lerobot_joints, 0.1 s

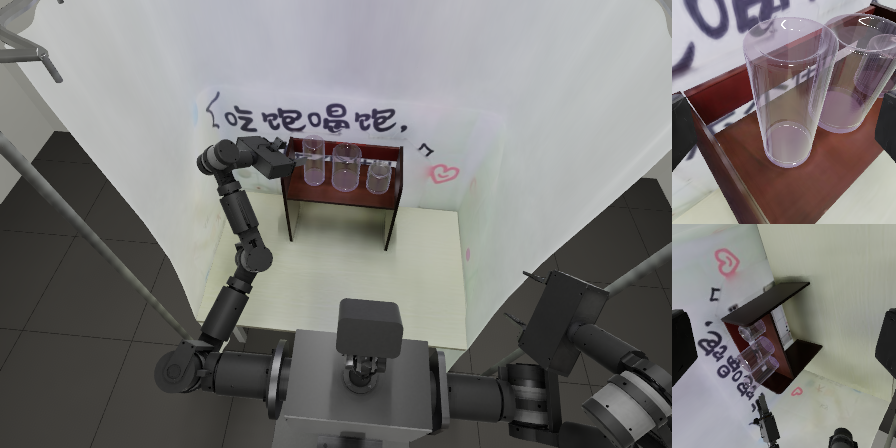R joints 106 58 146 87 145 -94 -30, 162 -315 598, 68 14 -72, -72 28 -63, 86. L joints -16 108 30 51 -158 96 49, 643 238 460, 67 -56 -49, -64 -77 1, 86. Camera -183 49 1310, 56 3 -83, 9 -100 2
{"right_j1.pos": 105.7, "right_j2.pos": 57.9, "right_j3.pos": 146.0, "right_j4.pos": 86.7, "right_j5.pos": 144.6, "right_j6.pos": -94.2, "right_j7.pos": -29.8, "right_grip.pos": 100, "left_j1.pos": -16.2, "left_j2.pos": 108.3, "left_j3.pos": 30.4, "left_j4.pos": 51.0, "left_j5.pos": -157.9, "left_j6.pos": 95.5, "left_j7.pos": 49.5, "left_grip.pos": 100}

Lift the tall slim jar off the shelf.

{"right_j1.pos": 105.4, "right_j2.pos": 59.7, "right_j3.pos": 145.7, "right_j4.pos": 84.8, "right_j5.pos": 146.1, "right_j6.pos": -94.5, "right_j7.pos": -29.5, "right_grip.pos": 100, "left_j1.pos": -16.5, "left_j2.pos": 108.1, "left_j3.pos": 26.5, "left_j4.pos": 48.4, "left_j5.pos": -156.8, "left_j6.pos": 92.6, "left_j7.pos": 52.0, "left_grip.pos": 100}
